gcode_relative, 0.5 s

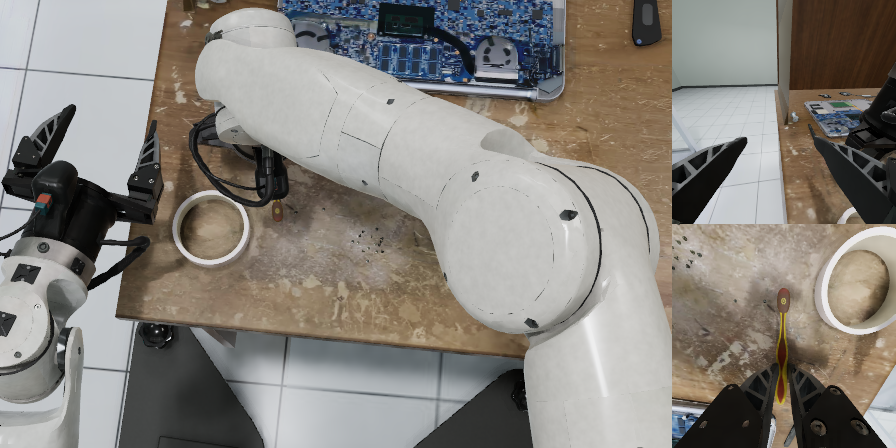R 464 96 26, 8 2 -100, -19 98 0, 11. L 437 253 116, 94 -14 -31, -14 -99 0, 82. Camera 152 -2 967, 23 2 -97, 8 -100 0

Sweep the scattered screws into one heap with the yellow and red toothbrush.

T1 G91 G1 X7.0 Y-51.0 Z-0.8 A0.0 B-0.5 C-9.8 S0.0
